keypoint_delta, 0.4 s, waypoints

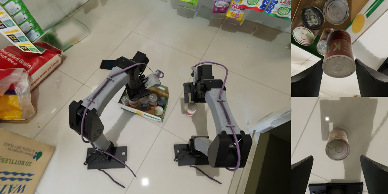R 244 770 399, 0 92 40, 100 -1 3, 82. L -68 721 406, 19 98 10, 28 4 -96, 53. Camera 900, -1 88 48, 100 2 0

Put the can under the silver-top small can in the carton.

R500510506496505486505504488 L504510505492498504500503478
